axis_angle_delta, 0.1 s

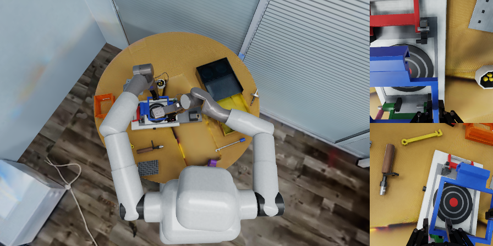R 434 145 137, 1 52 -86, 94 29 19, 29. L 565 192 104, 0 -13 -99, 100 7 0, 9. Camera 38 52 1227, 31 -1 -95, -2 -100 0

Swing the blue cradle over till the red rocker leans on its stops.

right position: 0.1 0.9 -0.4; rotation: 0.35 0.64 -0.69 7.9; gripper: 2.9
left position: 0.0 0.0 0.0; gripper: 0.0
